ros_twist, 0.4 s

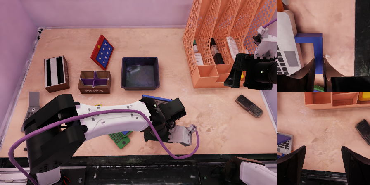R 281 -321 208, 60 10 -80, -1 -99 -13, 68. L 151 -44 19, -5 -25 -97, -98 21 0, 14. Camera -24 18 701, 48 -1 -88, -1 -100 0

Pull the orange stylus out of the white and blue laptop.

right_twist: {linear: {x: 0.000, y: 0.000, z: 0.000}, angular: {x: 0.00, y: 0.00, z: 0.00}}
right_gripper: {position: 0.068}
left_twist: {linear: {x: 0.012, y: 0.011, z: 0.119}, angular: {x: -0.04, y: 0.13, z: -0.35}}
left_gripper: {position: 0.000}
